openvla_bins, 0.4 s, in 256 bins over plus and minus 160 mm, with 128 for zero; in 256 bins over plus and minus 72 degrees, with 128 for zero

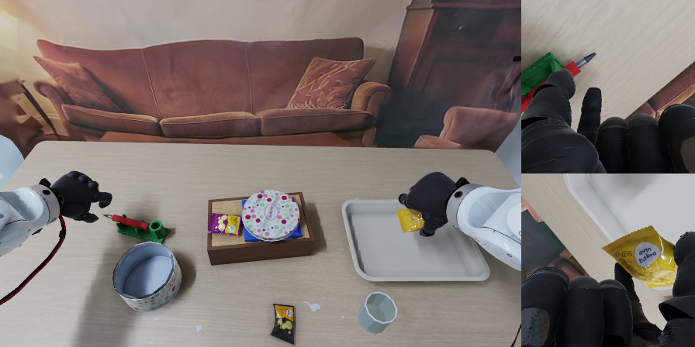R 355 93 646, 2 67 74, 8 74 -67, 54, tips -6 -116 196, -2 -182 199, -6 -136 119, 4 -134 105, 26 -135 103. L -397 94 737, 18 67 72, 17 -75 65, 24, tips 17 135 191, 19 171 187, -1 143 106, 14 142 90, 39 133 86. Camera 686, -1 -69 -73

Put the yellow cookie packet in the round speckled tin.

35 131 118 125 119 115 32 128 128 128 128 128 128 128 128 128 128 128 128 128 128 128 119 133 88 133 130 104 71 128 128 128 128 128 128 128 128 128 128 128 128 128 128 128
